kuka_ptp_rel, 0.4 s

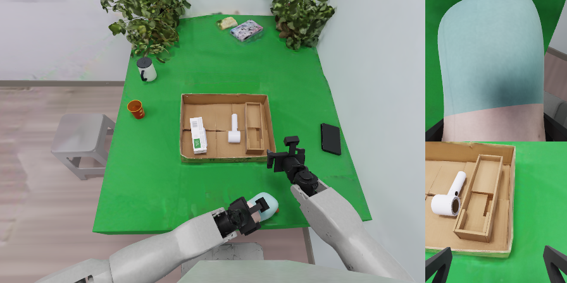R joints 14 -29 21 105 -33 -23 -21, 497 -203 197, 81 8 -58, 10 -99 0, 89. L joints 6 31 -68 -99 19 38 -2, 279 -87 91, 25 -51 -82, -90 -44 0, 77. Torso joints -65. Base. Head 0 63. Camera 161 60 946, 45 0 -89, 0 -100 0

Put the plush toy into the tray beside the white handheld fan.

R: GRIP(90.0)
L: PTP_REL {A1 0.58, A2 0.77, A3 3.00, A4 -3.17, A5 1.26, A6 2.78, A7 -1.44}
L: GRIP(67.0)
